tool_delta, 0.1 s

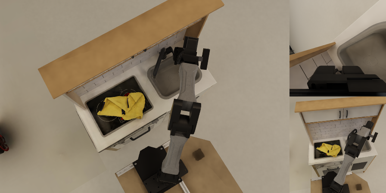R 143 1126 480, 5 86 52, -9 52 -85, 0. Camera 1182, 0 97 23, 100 0 0

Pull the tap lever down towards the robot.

R512500464501501501500
